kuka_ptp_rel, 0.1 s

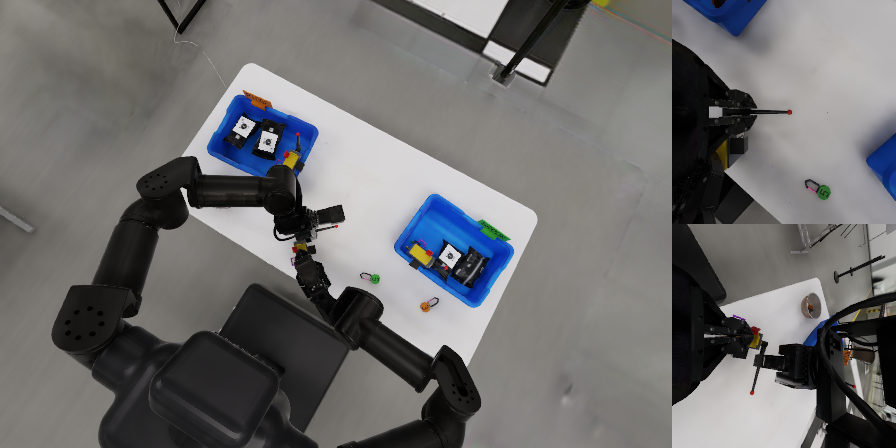R joints 121 -135 -80 -124 -68 24 -28, 312 61 92, 36 62 -70, 87 -50 -1, 0. L joints -66 30 -81 -89 107 72 42, 396 77 52, 10 -9 -99, -72 -70 -1, 13. Camera 292 -82 1152, 15 9 -98, 52 -85 0

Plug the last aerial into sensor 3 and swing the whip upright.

L: PTP_REL {A1 -0.10, A2 0.05, A3 -0.23, A4 -0.18, A5 0.31, A6 -0.23, A7 0.23}
L: GRIP(0.0)
